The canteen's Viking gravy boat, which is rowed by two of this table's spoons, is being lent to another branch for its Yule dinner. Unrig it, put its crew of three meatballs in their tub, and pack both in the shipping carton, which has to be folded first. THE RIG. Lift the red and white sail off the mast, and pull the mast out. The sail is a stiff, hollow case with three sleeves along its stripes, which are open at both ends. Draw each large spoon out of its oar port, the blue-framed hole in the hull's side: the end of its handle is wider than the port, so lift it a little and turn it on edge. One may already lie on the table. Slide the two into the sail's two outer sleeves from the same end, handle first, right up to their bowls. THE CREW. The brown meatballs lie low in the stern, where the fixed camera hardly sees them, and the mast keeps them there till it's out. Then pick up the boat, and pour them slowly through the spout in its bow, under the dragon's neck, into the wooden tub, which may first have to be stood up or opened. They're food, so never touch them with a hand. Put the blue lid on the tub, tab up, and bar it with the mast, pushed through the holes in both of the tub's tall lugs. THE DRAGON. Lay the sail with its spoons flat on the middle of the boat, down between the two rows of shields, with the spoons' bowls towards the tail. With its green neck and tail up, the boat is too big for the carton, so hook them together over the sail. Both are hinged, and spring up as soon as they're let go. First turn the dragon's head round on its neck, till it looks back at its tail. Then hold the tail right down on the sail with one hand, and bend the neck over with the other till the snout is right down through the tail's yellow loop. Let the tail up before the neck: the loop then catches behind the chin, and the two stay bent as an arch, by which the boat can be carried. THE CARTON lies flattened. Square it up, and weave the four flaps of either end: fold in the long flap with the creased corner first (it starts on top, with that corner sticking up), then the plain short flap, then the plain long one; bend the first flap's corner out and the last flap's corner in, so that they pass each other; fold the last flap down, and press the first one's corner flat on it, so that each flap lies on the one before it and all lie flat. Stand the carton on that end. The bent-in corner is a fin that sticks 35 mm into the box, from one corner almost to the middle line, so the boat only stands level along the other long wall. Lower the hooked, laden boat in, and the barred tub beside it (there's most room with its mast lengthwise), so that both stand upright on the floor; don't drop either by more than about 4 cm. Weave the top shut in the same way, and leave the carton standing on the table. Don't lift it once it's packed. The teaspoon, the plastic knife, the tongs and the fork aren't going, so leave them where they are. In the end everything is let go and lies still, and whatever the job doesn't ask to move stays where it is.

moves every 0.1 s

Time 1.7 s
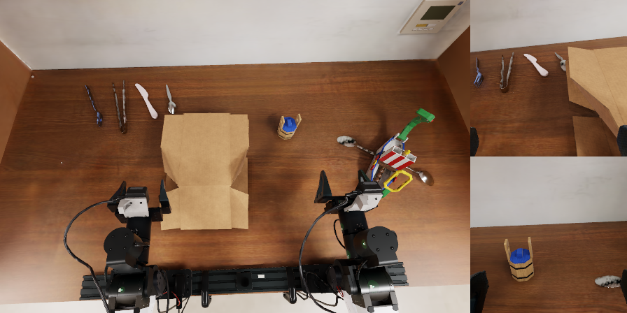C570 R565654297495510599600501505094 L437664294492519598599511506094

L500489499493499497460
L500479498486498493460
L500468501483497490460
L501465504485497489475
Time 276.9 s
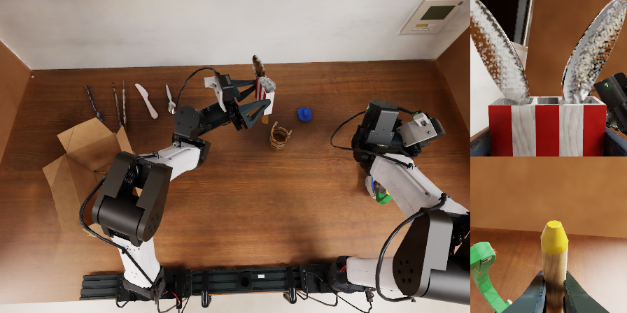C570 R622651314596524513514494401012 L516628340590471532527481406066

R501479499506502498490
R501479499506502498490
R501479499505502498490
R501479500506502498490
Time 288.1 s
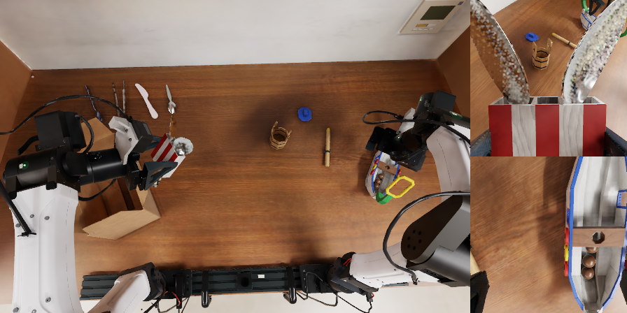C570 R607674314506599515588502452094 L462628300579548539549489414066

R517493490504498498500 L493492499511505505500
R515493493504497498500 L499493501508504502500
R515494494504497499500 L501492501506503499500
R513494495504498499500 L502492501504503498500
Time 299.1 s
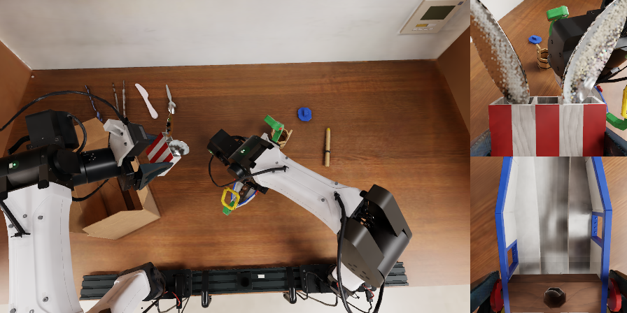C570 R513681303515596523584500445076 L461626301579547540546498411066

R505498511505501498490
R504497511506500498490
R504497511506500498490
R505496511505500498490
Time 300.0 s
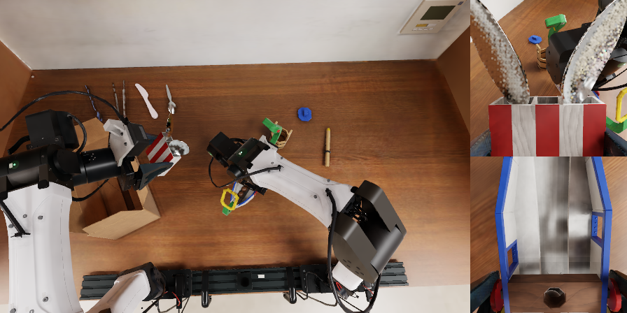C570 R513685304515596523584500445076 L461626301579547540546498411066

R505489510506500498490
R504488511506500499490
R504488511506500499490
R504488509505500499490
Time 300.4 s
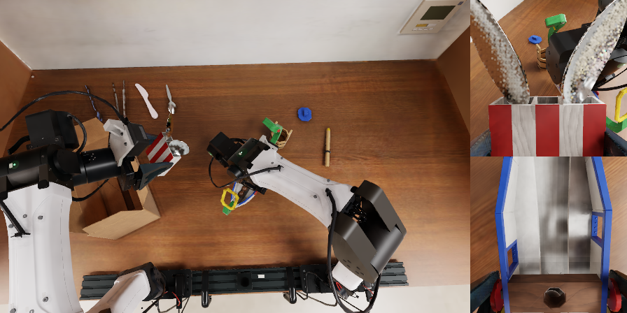C570 R513685304516596524584500445076 L461626301579547540546498411066

R503489508504500499490
R503489508504500499490
R503489508504500499490
R503489508504500499490
R503489508504500499490
R503489508504500499490
R502489508504500500490
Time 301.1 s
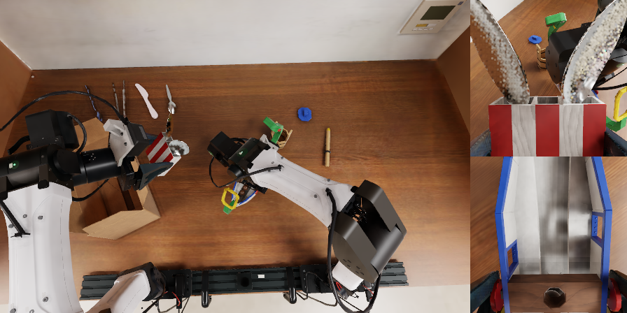C570 R514685305517595525583500445076 L461626301579547540546498411066

R500490507503500501490
R498490505503500501490
R497491504502499502490
R496491504502499502490
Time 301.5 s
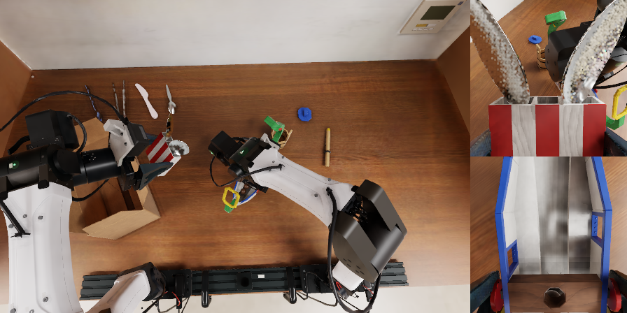C570 R514684306518595526583499445076 L461626301579547540546498411066

R496491503502499502490
R496491503502500502490
R496491503502500502490
R496491503502500502490
R496491503502499502490
R496491503502499502490
R496491503502499502490
R499494508502500502490
R501496511502500503490
R504498513
R503499512501499502490
R501500507
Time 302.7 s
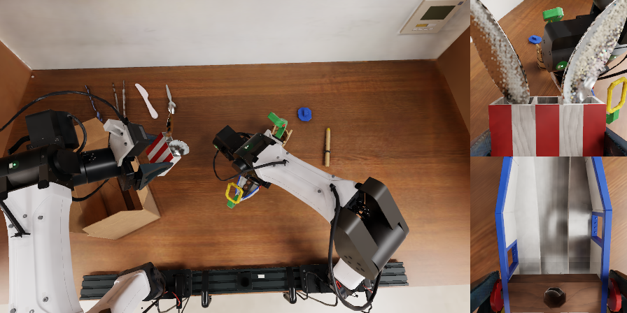C570 R517684309518595526583500444076 L461626301579547540546498411066

R500501506499499503490
R500501507498499504490
R501502508497499504490
R499502507496499504490
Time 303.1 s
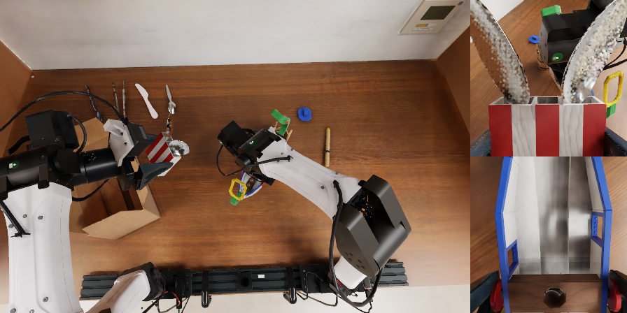C570 R519684311517595525583500444076 L461626301579547540546498411066

R496501505497499504490
R493502503498499504490
R494504500498499503490
R494504500498499502490
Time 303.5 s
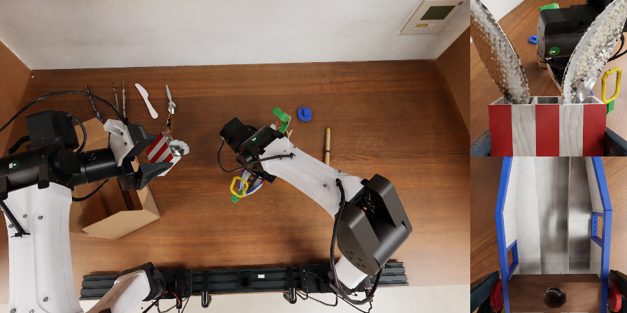C570 R519684312516596525583501444076 L461626301579547540546498411066

R495504500498499502490
R495504500498499502490
R495504500498499502490
R495504500498499502490
R495504500
R495504500
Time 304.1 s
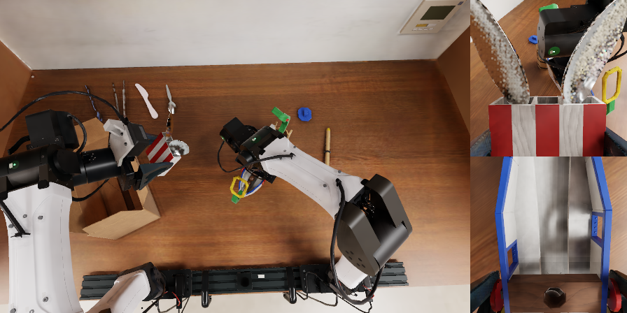C570 R518684311515596524584501445076 L461626301579547540546498411066

R495504500
R496503501
R496503501
R496503501
R496503501
R496503501
R496503500
R497502500
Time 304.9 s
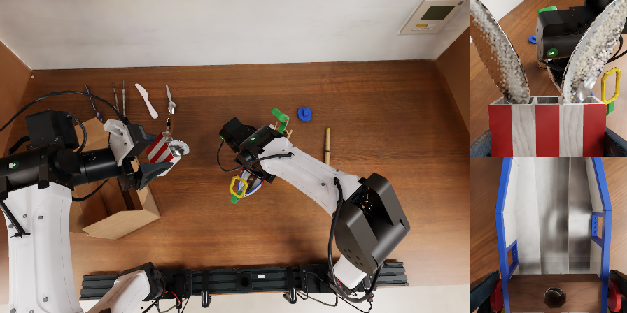C570 R518685311515596523584501445076 L461626301579547540546498411066

R498501501
hold
hold
hold
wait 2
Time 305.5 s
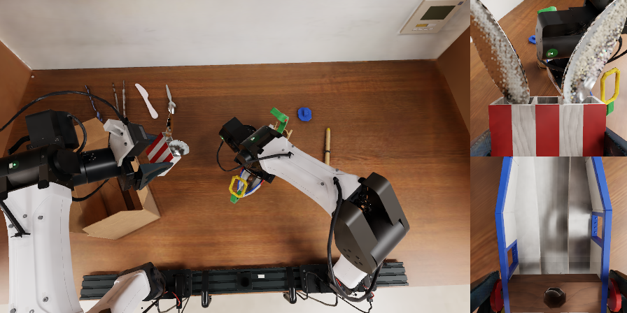C570 R517685312514596523584501445076 L461626301579547540546498411066

R500495500495501504490
R500490500490500507490
R500486500486500510490
R499486498485499511490
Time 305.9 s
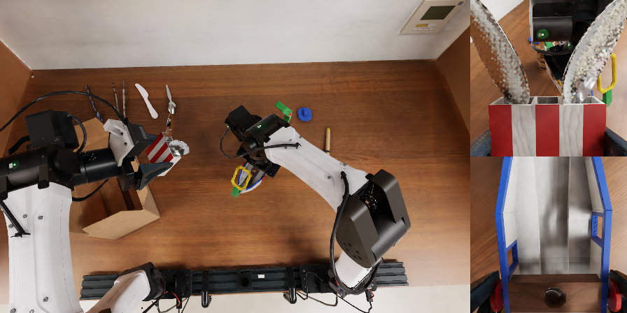C570 R518681314508599515582502443076 L461626301579547540546498411066

R497493496488498508490
R495498494492498506490
R495502492495498503490
R497502491496499502490
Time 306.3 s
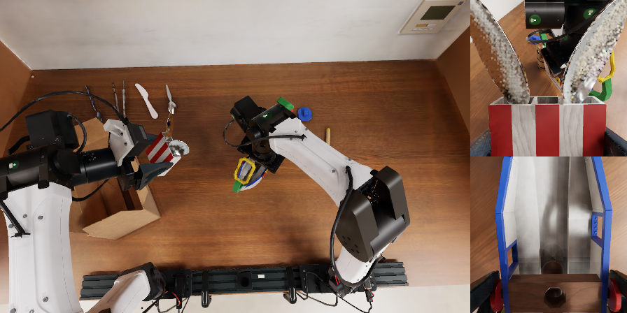C570 R518679314502599510583503444076 L461626301579547540546498411066

R498502492496499501490
R499501493497499501490
R499501493497499500490
R499501493497499500490
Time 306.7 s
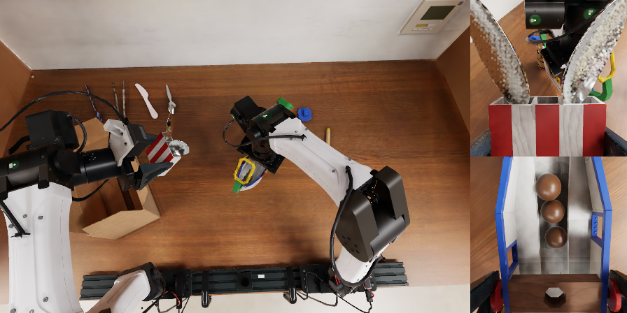C570 R517679314502600509583504444076 L461626301579547540546498411066

R499501493497499500490
R500501494497499500490
R500501494
R499501493
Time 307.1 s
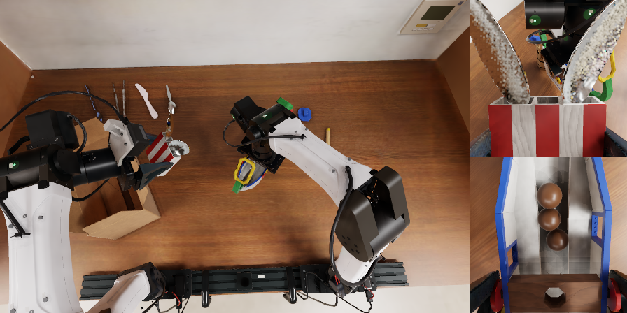C570 R517680314502600509583503444076 L461626301579547540546498411066

R499501494
R499501494
R499501494
R499500493
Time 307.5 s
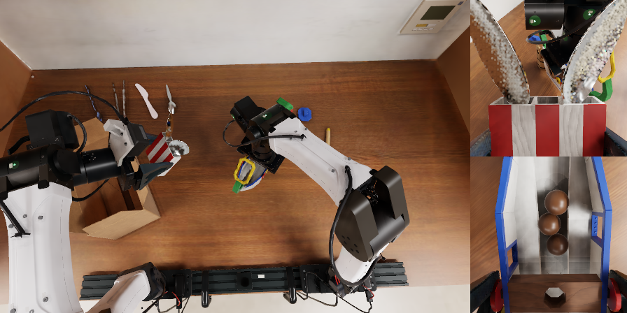C570 R518680314502600509583503444076 L461626301579547540546498411066

R499500494
R499500495
R499500496
R499500496
R499500496
R499500496
R499500496
R499500497
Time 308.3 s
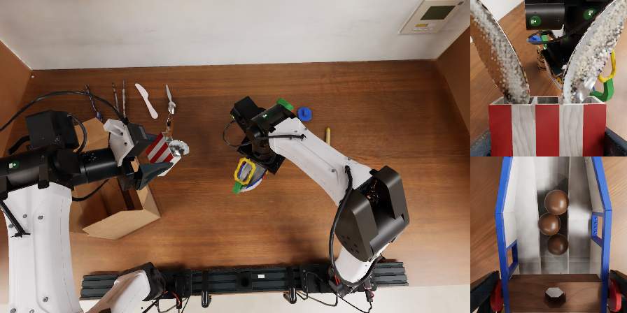C570 R518680313502600508583502444076 L461626301579547540546498411066

R499500497
R499500497
R500500498
hold
hold
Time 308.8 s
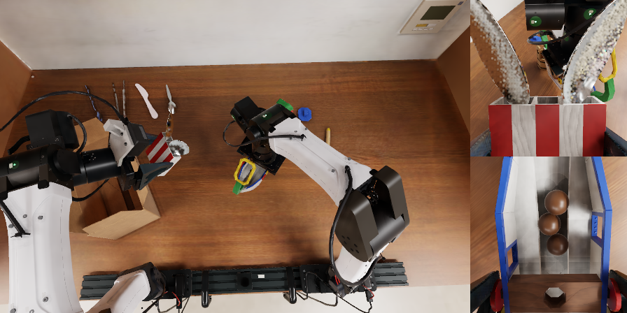C570 R518680313502600507583502444076 L461626301579547540546498411066

hold
R500499499498500501490
R500498500497500502490
R500497501496500503490
R500497502496500504490
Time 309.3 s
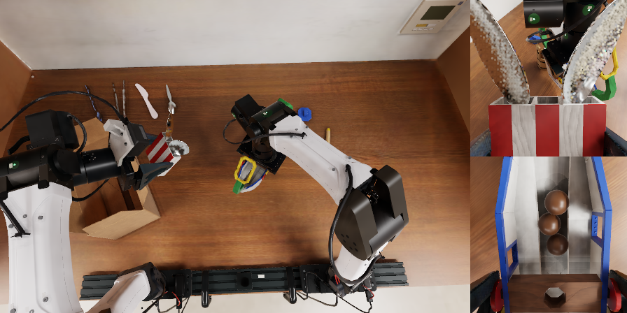C570 R517679312500600504583502444076 L461626301579547540546498411066

R501498502495500504490
R500498501495500504490
R500498501495500504490
R499498500495500504490
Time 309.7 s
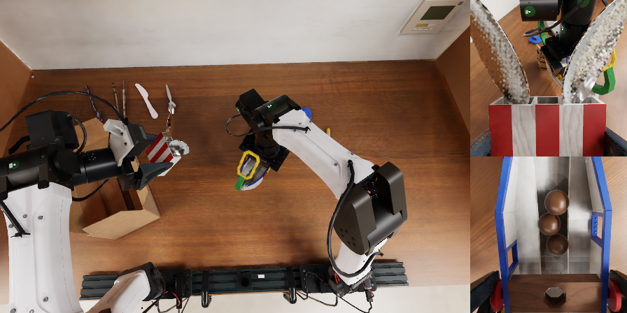C570 R518678313497600499583502444076 L461626301579547540546498411066

R499497501495500504490
R499498501495500505490
R499499500496500504490
R498500499497500503490
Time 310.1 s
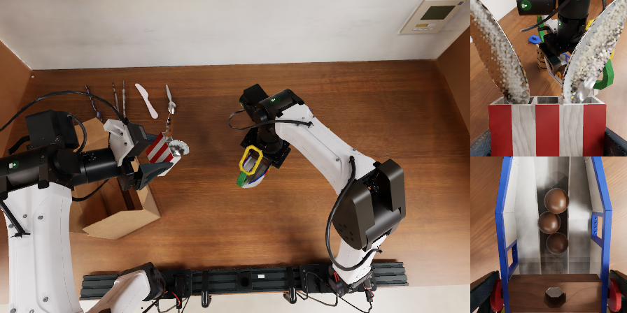C570 R518677314495600496583502444076 L461626301579547540546498411066

R498501498
R498501499
R499501499
hold
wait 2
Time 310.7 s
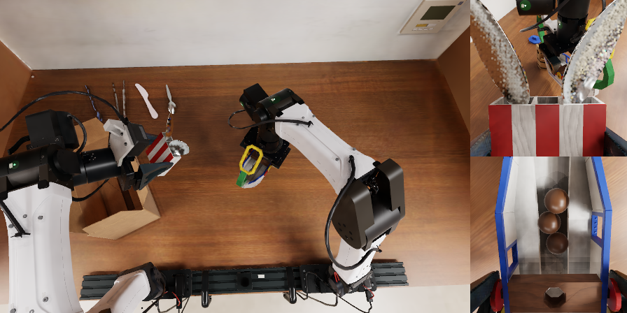C570 R518677313494600495583502444076 L461626301579547540546498411066

hold
hold
hold
hold
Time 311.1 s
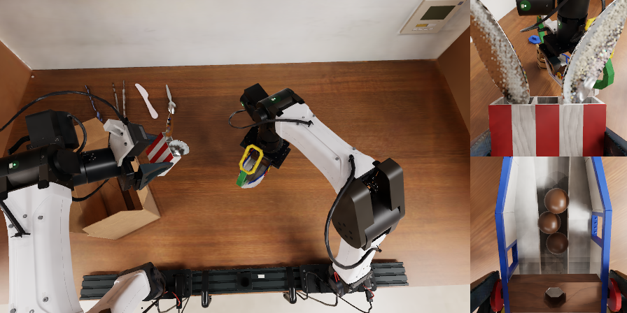C570 R518677313493600494583502444076 L461626301579547540546498411066

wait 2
R500500500498500501490
R500499501
R500499501497500502490
R500498501498500502490
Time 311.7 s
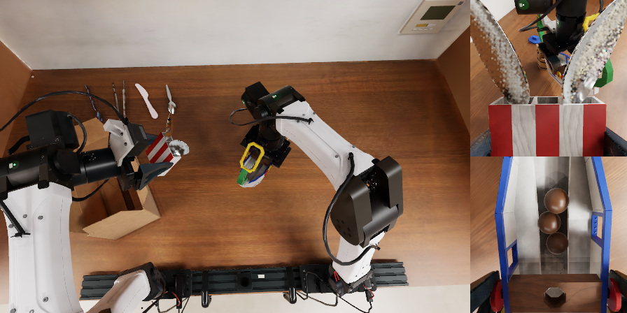C570 R518676313492599492582502443076 L461626301579547540546498411066

R500498501497500503490
R499497501497499503490
R499497501497499503490
R499498500497499503490
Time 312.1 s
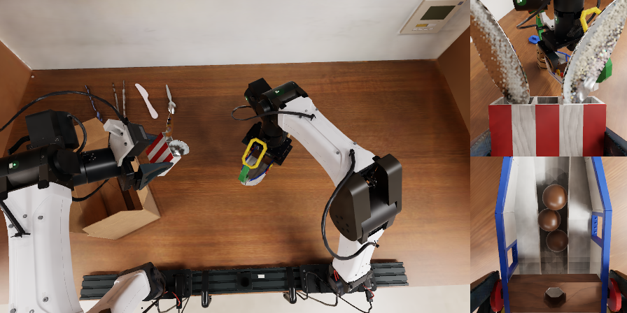C570 R519676314490599488582502443076 L461626301579547540546498411066

R499498500497500503490
R499498500497500503490
R498498500497500503490
R498497500497499503490
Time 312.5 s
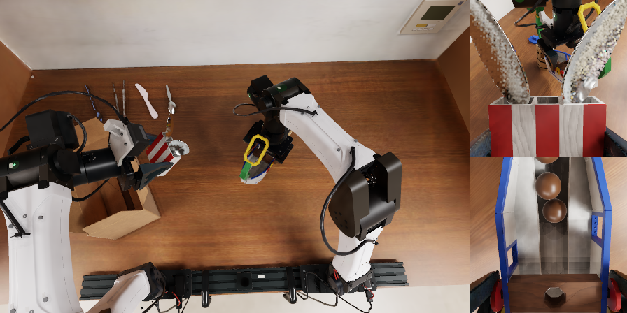C570 R519675314488598486582502443076 L461626301579547540546498411066

R498497500497499503490
R498498500497500503490
R498498500497500503490
R499498499497500503490
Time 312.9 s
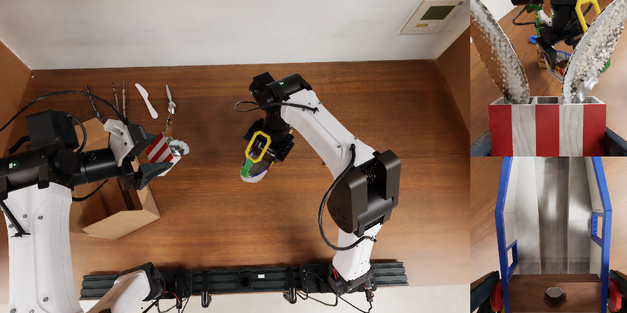C570 R519674315486598483582502443076 L461626301579547540546498411066

R499498499497500503490
R499498499497500503490
R498498499496499503490
R498498499496499503490
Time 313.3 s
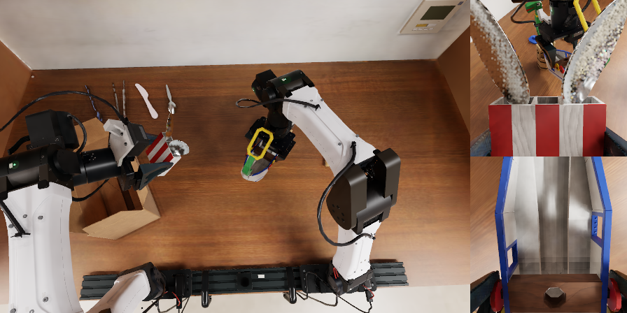C570 R520673315485597480582501443076 L461626301579547540546498411066

R498498500496499503490
R498498500497500504490
R498498500497500504490
R498498499496500504490
